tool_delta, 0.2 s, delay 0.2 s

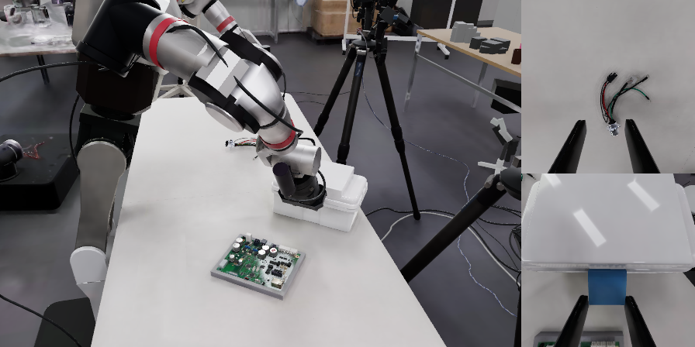R 120 646 920, 23 85 47, 91 -1 -42, 47. L -26 634 1474, 4 100 1, 16 0 -99, 49. Camera 749, 0 51 86, 100 0 0

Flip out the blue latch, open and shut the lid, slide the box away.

R500500500499500501497 L500500500500500500501
